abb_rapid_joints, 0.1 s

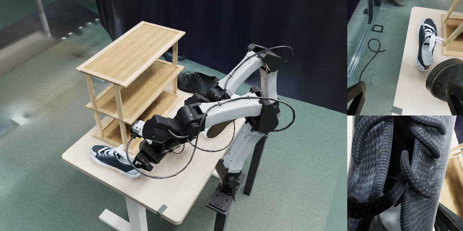R joints 61 105 69 -9 12 -29, 271 180 116, 52 49 -70, 85 -23 48, 67. L joints 49 69 69 -52 26 30, 258 413 253, 68 12 -72, 18 -98 1, 98. Camera -190 950 1048, 38 -63 -67, -85 -52 0
T_ROB_R: MoveAbsJ [60.5,105.4,68.9,-8.8,12.3,-29.3], vmax, fine, tool0;
T_ROB_R: g_MoveTo 66.8;
T_ROB_L: MoveAbsJ [49.3,69.4,68.5,-52.4,26.3,30.0], vmax, fine, tool0;
T_ROB_L: g_MoveTo 98.2;

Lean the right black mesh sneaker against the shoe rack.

T_ROB_R: MoveAbsJ [60.5,105.7,69.5,-8.8,12.7,-29.7], vmax, fine, tool0;
T_ROB_R: g_MoveTo 26.0;
